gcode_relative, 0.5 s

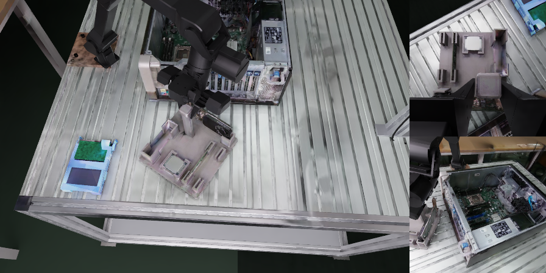R 415 -19 132, 5 -41 -91, -99 -13 1, 27. Camera 710 -277 749, -31 34 -89, 74 67 0

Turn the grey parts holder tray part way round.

G91 G1 X-8.9 Y-24.3 Z5.8 A-0.4 B0.2 C21.1 S0.0
